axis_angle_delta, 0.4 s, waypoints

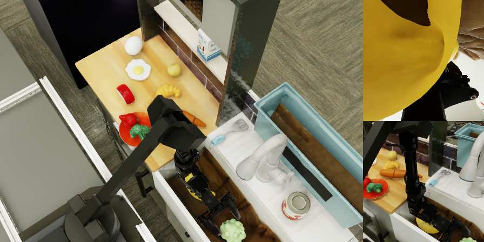R 251 -137 73, 9 -94 -34, 98 2 20, 47. Camera 45 -243 993, 27 37 -89, 81 -59 0

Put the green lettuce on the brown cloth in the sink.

position: -0.1 -3.8 1.8; rotation: 0.68 0.51 -0.52 11.9; gripper: 4.8
